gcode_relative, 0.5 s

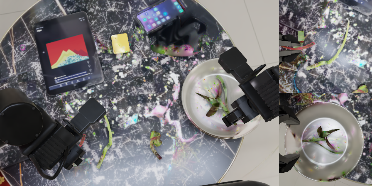R 308 -263 93, 1 0 -100, 43 -91 0, 71. L 264 177 60, 1 0 -100, -76 -65 0, 10. Camera 157 17 892, 28 -4 -96, -12 -99 0

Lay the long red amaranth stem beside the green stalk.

T1 G91 G1 X0.0 Y0.0 Z0.0 A0.0 B0.0 C0.0 S72.3
T2 G91 G1 X-0.1 Y-19.3 Z-2.8 A0.3 B0.4 C19.9 S5.1
